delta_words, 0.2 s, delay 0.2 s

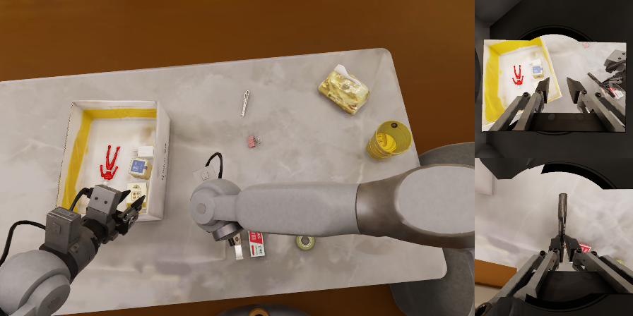R -38 896 93, 0 100 0, 92 0 39, 13. L -233 759 138, 26 76 60, 94 -5 -34, 37. Camera 955, 0 96 29, 100 0 0

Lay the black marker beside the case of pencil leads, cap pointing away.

R left 14 down 18 near 25 cw 13 close 12 L right 0 tipaway 0 open 1
